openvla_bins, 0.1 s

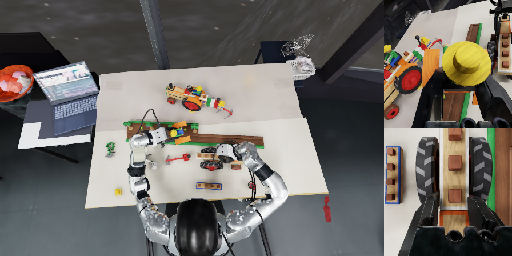R 135 136 923, -52 29 81, 6 -93 37, 31. L -64 22 838, 87 -18 45, 24 97 -8, 30. Camera 1031, -2 -37 -93

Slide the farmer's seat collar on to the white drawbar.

128 128 128 128 128 128 53 132 133 131 124 128 134 48
